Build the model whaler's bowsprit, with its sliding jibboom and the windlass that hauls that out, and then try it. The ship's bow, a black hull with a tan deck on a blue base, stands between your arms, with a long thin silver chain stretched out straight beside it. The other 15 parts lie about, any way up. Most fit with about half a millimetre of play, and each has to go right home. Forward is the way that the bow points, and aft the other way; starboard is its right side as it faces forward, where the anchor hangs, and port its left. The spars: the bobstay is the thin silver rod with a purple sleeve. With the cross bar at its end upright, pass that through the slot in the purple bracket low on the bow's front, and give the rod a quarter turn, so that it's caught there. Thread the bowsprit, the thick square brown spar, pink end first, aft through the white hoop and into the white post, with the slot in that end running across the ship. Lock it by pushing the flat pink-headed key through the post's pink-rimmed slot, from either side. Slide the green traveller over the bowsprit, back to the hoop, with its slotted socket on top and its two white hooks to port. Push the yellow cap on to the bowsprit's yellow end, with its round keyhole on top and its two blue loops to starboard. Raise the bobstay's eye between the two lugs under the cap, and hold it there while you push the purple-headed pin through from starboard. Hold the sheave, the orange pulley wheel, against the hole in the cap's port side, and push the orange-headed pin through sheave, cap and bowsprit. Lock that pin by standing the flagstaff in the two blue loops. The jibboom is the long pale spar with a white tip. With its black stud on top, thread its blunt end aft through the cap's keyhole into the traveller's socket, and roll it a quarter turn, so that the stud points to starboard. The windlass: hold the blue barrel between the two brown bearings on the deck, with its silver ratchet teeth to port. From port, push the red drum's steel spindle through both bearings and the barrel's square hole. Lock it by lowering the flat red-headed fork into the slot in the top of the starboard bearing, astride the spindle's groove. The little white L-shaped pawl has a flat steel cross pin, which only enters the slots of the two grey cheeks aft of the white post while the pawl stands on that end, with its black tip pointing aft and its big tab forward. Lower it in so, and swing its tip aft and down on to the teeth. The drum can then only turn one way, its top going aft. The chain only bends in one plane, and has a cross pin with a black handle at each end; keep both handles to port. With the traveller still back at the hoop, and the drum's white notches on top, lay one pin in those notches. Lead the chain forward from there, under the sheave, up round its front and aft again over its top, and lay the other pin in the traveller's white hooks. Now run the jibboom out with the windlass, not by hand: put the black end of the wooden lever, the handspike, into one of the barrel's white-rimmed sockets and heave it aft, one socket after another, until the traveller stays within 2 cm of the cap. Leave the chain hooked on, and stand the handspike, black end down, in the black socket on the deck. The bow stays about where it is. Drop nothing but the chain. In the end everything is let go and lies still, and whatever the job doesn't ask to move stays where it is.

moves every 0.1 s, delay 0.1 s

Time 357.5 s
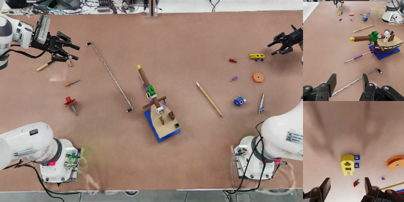C570 R685744426430570486506486401063e676649343 L416677367577563504505500400048e386592256

hold
hold
hold
hold
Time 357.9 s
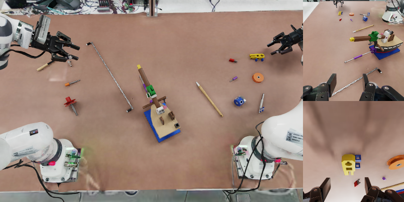C570 R685745426430570486506486401063e675649343 L416677367577563504505500400048e386592256

hold
R490510498
R482519497
R477525496
R475527495
R476523494
R480518494
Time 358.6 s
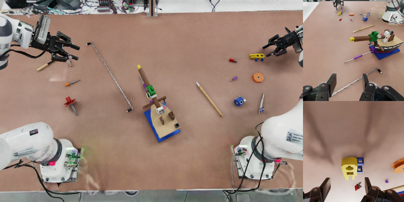C570 R679751426430569485506486401063e674650344 L416677367577563504505500400048e386592256

R487510494
R490507494
R491505494
R491505495
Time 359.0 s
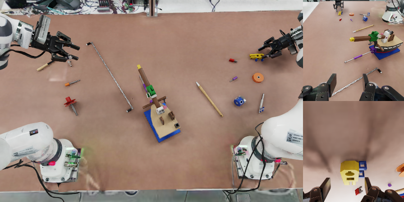C570 R676755426430569485507485401063e672650345 L416677367577563504505500400048e386592256

R491504495
R490504495
R490505494
R490504494
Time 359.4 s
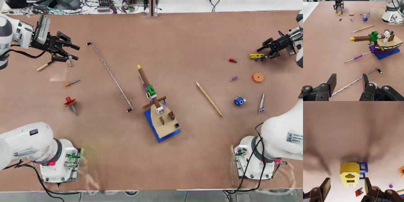C570 R674757425429569485506485401063e671650345 L416677367577563504505500400048e386592256

R491504494
R492502494
R494500495
R495499495
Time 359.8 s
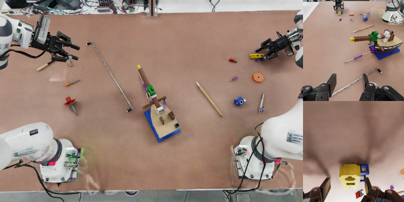C570 R673758425429569485506485401063e671650346 L416677367577563504505500400048e386592256

R496498495
R496498495
R496498495
R495498493
R494499491
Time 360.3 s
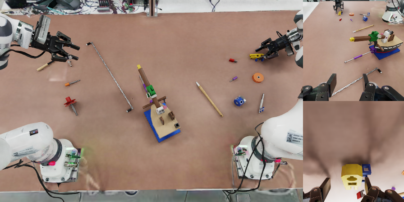C570 R673758426430570487506487401063e671649346 L416677367577563504505500400048e386592256

R495501491
R496503492
R498504494
R500504497
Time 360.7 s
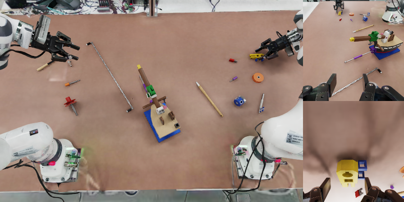C570 R672757424430570487506487401063e670646345 L416677367577563504505500400048e386592256

R501502500
R501500502
R502500503
R502500503
R502500503
R502500503
R502500503
R502500502
R501501502
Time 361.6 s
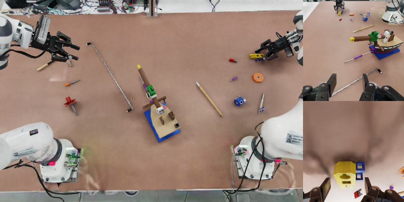C570 R672758424430570486505486401063e670646345 L416677367577563504505500400048e386592256

hold
hold
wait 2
R500502500500501501460
R500502500500501501460
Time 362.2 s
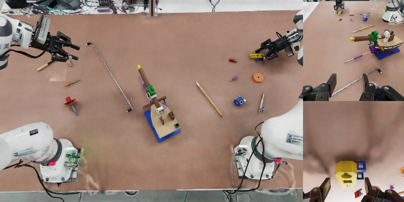C570 R672758424430570487506487401062e670646345 L416677367577563504505500400048e386592256

R500501500500501501460
R500500501500501501460
R500500501500500500467
R499500500500500500467
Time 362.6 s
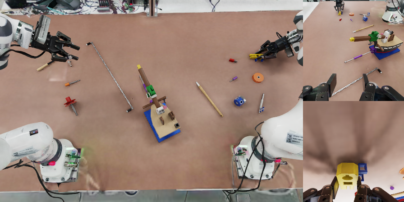C570 R672758424430570487505486401034e670646345 L416677367577563504505500400048e386592256

R499500500500500500467
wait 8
R500482500499499499490
R500464499499498498490
R498441498495494493490
R496424495491490488490
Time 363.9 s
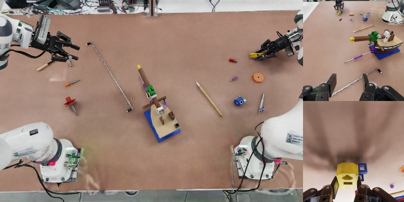C570 R672755425430570487506487401034e669645345 L416677367577563504505500400048e386592256

R493414492489486483490
R492413491489484480490
R491417490490484478490
R493422489491484478490
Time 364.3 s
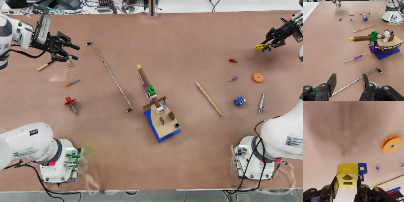C570 R669731425441576473516478404033e663636343 L416677367577563504505500400048e386592256

R492425488493484478490
R491427488494485478490
R485429487496485478490
R478430486497485477490
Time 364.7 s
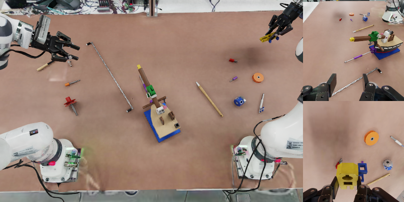C570 R663709423463584461527469409033e654628341 L416677367577563504505500400048e386592256

R467436484499484477490
R459440483500484478490
R458454481501486481490
R460467478502488483490
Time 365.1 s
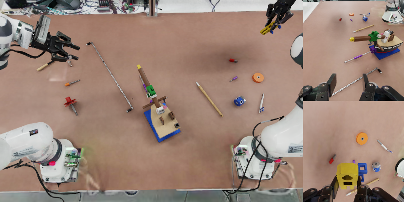C570 R649688422491590458536464414033e642619336 L416677367577563504505500400048e386592256

R465477476502489485490
R480486479502493489490
R480491481503493490490
R477493482504492489490
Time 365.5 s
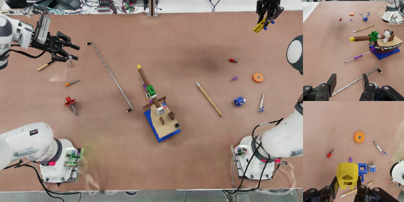C570 R637683419505591459541461417033e633613330 L416677367577563504505500400048e386592256

R470493481505490488490
R475493482504492490490
R472493482505491490490
R472494482506491490490
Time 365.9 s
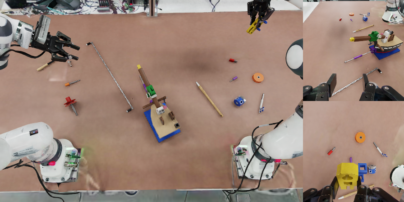C570 R627682416514592463544460419033e629610325 L416677367577563504505500400048e386592256

R468495482507490489490
R477496483506492490490
R475496483507491490490
R474496484508490490490
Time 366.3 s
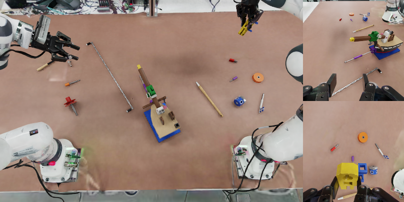C570 R616682414524592469548461422033e625607320 L416677367577563504505500400048e386592256

R469496484509488490490
R478495485507491492490
R476495485508490492490
R475494486509490492490
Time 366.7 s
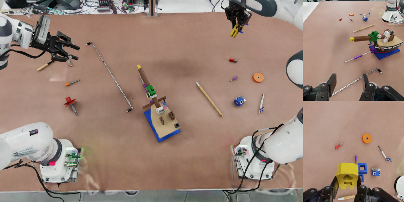C570 R604682411533592478553462424033e621604315 L416677367577563504505500400048e386592256

R473495487510489492490
R478495487509490493490
R481495487508491493490
R487495489507492494490
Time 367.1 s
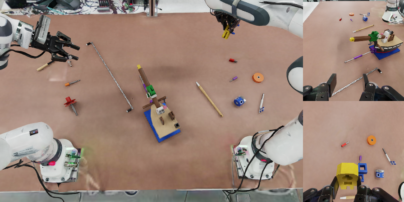C570 R593682408539591487559465427033e619603312 L416677367577563504505500400048e386592256

R490494491507493495490
R493494492507493495490
R495494493507494496490
R497494493506495496490
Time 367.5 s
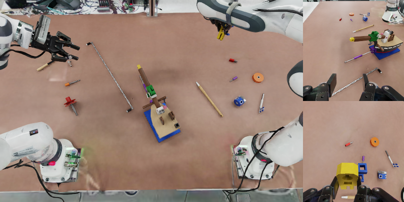C570 R587682407543590494562466430033e617602309 L416677367577563504505500400048e386592256

R499494493505496496490
R500494494505496496490
R500494494505496496490
R500494494506496496490
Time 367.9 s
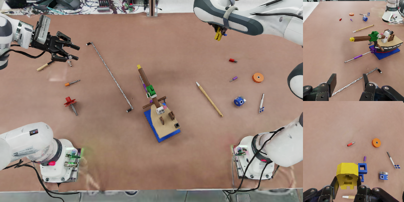C570 R584682406544590497564466431033e617602308 L416677367577563504505500400048e386592256

R502494495505496497490
R505494495504497497490
R508494495504498498490
R509494496504498498490
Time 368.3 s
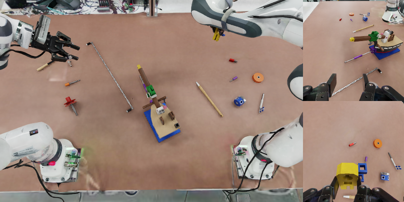C570 R582682405545590499565467432033e616602308 L416677367577563504505500400048e386592256

R509494496504498498490
R510494496504498497490
R508495495503499498490
R505497494
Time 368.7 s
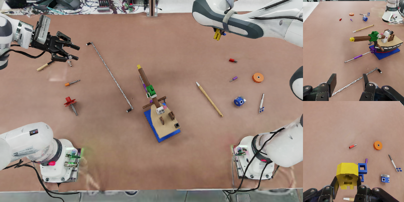C570 R583681405546589502565468431033e617601306 L416677367577563504505500400048e386592256

R503500496
R501501499
R500502502
R500502503
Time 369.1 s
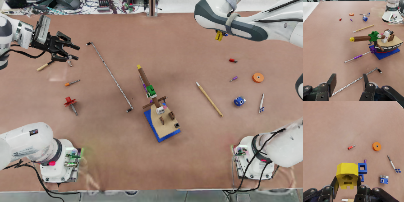C570 R584680404546589503566469431033e618599304 L416677367577563504505500400048e386592256

R499501503
R499501503
R499501503
R499501503
R499501503
R498501503
R498501502
R498501502
R483500500502496499490
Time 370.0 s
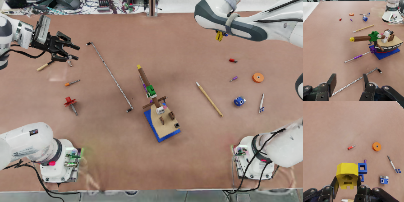C570 R585681404546589503566468431033e618599304 L416677367577563504505500400048e386592256

R469499497505492497490
R457498494508489496490
R464498493506491497490
R464499492507490497490
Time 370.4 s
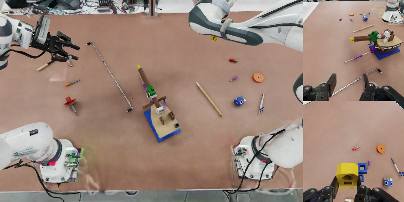C570 R576681403548587511570470435033e616600303 L416677367577563504505500400048e386592256

R466500493507489498490
R462501493509488498490
R473502492506491498490
R471502490506491498490
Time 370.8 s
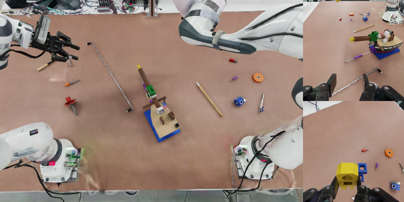C570 R564680402547585524576474441033e613600301 L416677367577563504505500400048e386592256

R468502490507489498490
R463502491509487499490
R458502488509486499490
R457502487509486499490
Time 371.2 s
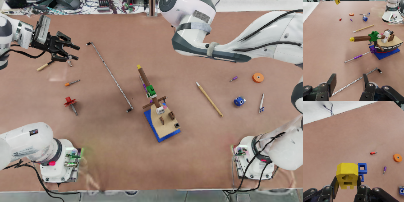C570 R550680399544581538584478450033e611600299 L416677367577563504505500400048e386592256

R458501487509486499490
R458502489509486500490
R459502489509485500490
R460502490508485500490
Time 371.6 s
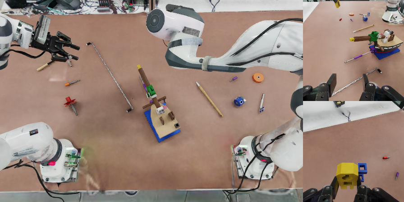C570 R537680396538577551590482460033e609600297 L416677367577563504505500400048e386592256

R460502489508485501490
R459502489508485501490
R460502489508486501490
R459503489508485501490
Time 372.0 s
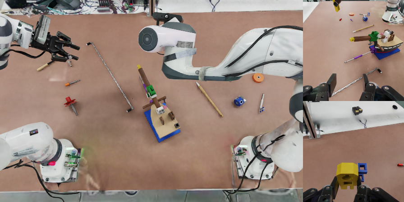C570 R523680393528573563595487473033e606601296 L416677367577563504505500400048e386592256

R458504489507485502490
R460505490507485502490
R460507490507485502490
R460508490507485502490
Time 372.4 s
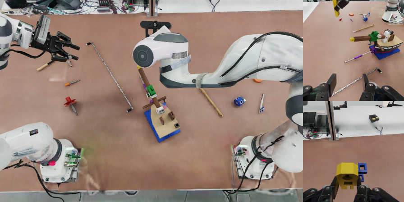C570 R509681390515568572599490488033e604602296 L416677367577563504505500400048e386592256

R461510489506485502490
R461513489505485503490
R461516490505484503490
R464517491505485503490
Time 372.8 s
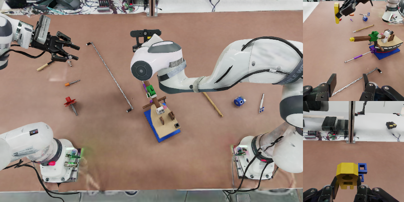C570 R493684387499562579600494506033e600604297 L416677367577563504505500400048e386592256

R469525491505484503490
R472531491505484503490
R477533492504485503490
R483538493504485503490
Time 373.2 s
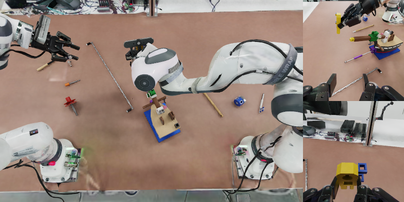C570 R483691385485557581598496521033e597607299 L416677367577563504505500400048e386592256

R487538494503485503490
R492537495503486503490
R497527495502490502490
R502519491501491501490
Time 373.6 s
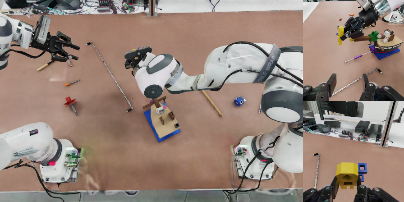C570 R477703384470553579593498536033e594610301 L416677367577563504505500400048e386592256

R504512486501492501490
R507508484501493502490
R509507485501494502490
R511504487500496501490
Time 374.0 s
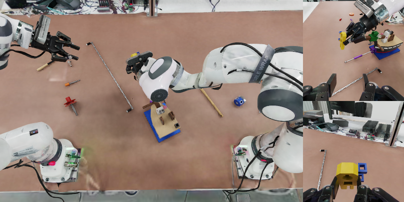C570 R476708381463551577590499544033e593612302 L416677367577563504505500400048e386592256

R512501488
R513498488
R513496487500499501490
R514495486
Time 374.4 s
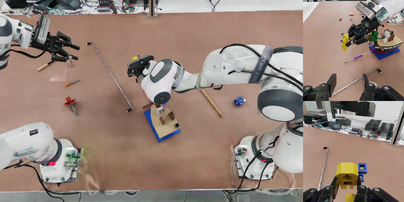C570 R477711379460551576589499546033e593611302 L416677367577563504505500400048e386592256

R514493488
R514493489
R513493490
R512493491
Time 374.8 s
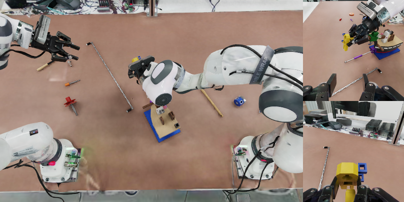C570 R477712377460551576588499547033e593611302 L416677367577563504505500400048e386592256

R511493492
R511493492
R510493494
R508493496
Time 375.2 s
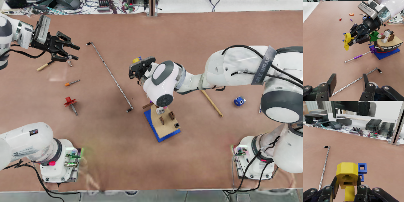C570 R479711376460551576588500547033e594610301 L416677367577563504505500400048e386592256

R505495499
R502498501
R500501502
R499503503
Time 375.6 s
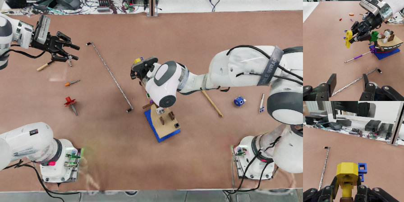C570 R481709375459551576588500547033e596608300 L416677367577563504505500400048e386592256

R498503503
R498503503
R498503502
R498503502
R497503501
R497503501
R497502501
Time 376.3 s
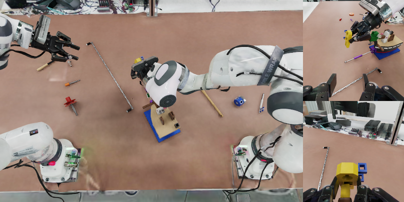C570 R481709375460551576588500547033e596608300 L416677367577563504505500400048e386592256

R497501501
R496500501
R496499501
R497499501
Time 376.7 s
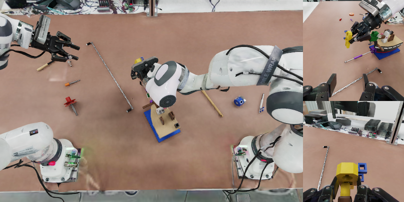C570 R481710375460551576588500547033e596608300 L416677367577563504505500400048e386592256

R497499501
R498500501
hold
hold
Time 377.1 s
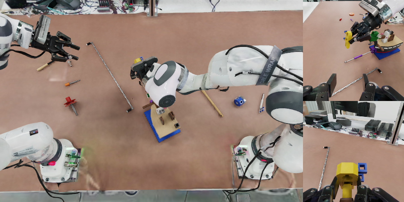C570 R480710375460551576588500547033e596608300 L416677367577563504505500400048e386592256

hold
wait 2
R501499500502500498490
R501500499502500496490
R501500498502500496490
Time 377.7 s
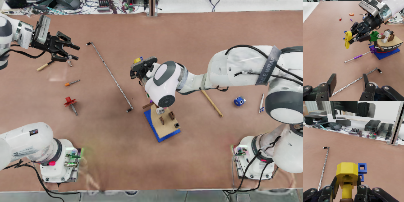C570 R480710376460550577588499547033e596609300 L416677367577563504505500400048e386592256

R501501498501500497490
R501501498
R501501499
R501501499
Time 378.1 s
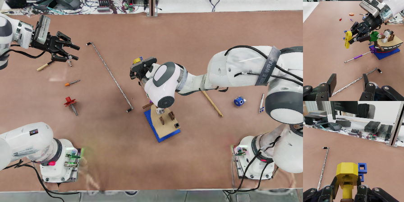C570 R480710375460550577588498547033e596609300 L416677367577563504505500400048e386592256

R501501499
R501501499
hold
hold
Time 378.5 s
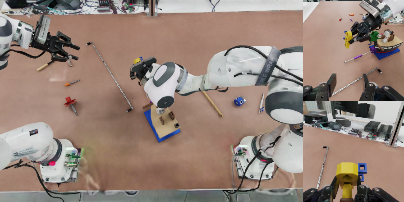C570 R480710375461550577588496547033e595609300 L416677367577563504505500400048e386592256

hold
hold
hold
hold
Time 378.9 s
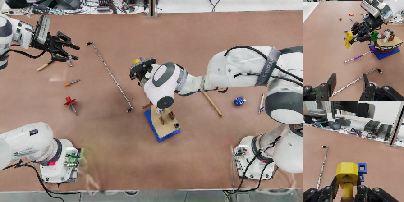C570 R480710375461550577588496547033e595609300 L416677367577563504505500400048e386592256

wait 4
R501500498
R501501496
R502501495
R503502494
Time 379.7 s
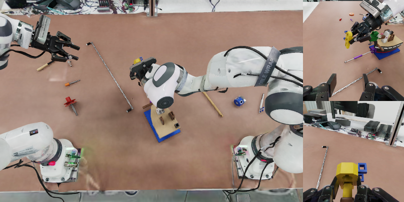C570 R480710375461550577588496547033e595609300 L416677367577563504505500400048e386592256

R505503493
R506503493
R508504492
R508504490
R508504490
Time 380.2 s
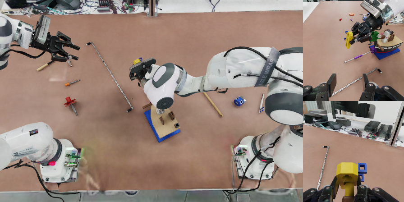C570 R480710374461550577588496547033e595609300 L416677367577563504505500400048e386592256

R508504490
R508504490
R508504490
R508504490
